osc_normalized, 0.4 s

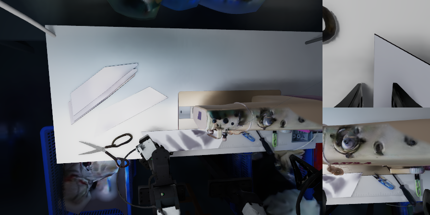R 270 -206 328, 49 -2 -87, -3 -100 1, 98. L 230 213 17, 37 23 -90, 51 -86 -1, 31. Camera 460 229 695, -11 -11 -99, -2 -99 11

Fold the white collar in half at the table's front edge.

[0.000, 0.000, 0.000, 0.000, 0.000, 0.000, -1.00, -0.001, -0.002, 0.006, 0.007, 0.003, 0.017, 0.46]
